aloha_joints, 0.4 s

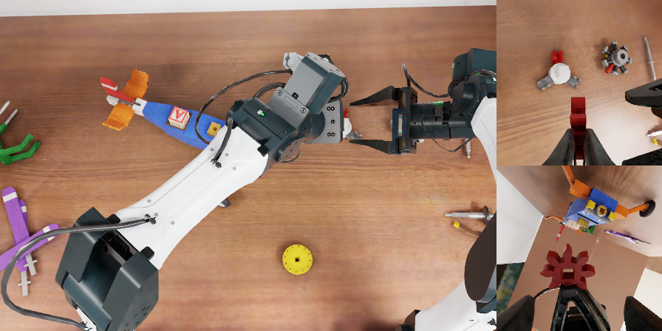R joints -12 103 78 -61 -63 71, 363 -169 200, 21 87 -44, -93 5 -35, 59. L joints -44 110 95 -35 2 -37, 372 -116 203, 44 -48 -76, -23 -88 43, 9. Camera 24 20 904, 36 0 -93, -3 -100 -1
[-0.765, 1.913, 1.655, -0.602, 0.042, -0.651, 0.09, -0.206, 1.802, 1.364, -1.057, -1.103, 1.244, 0.63]

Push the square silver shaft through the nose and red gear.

[-0.765, 1.913, 1.655, -0.602, 0.042, -0.651, 0.00, -0.213, 1.825, 1.386, -1.057, -1.125, 1.231, 0.63]
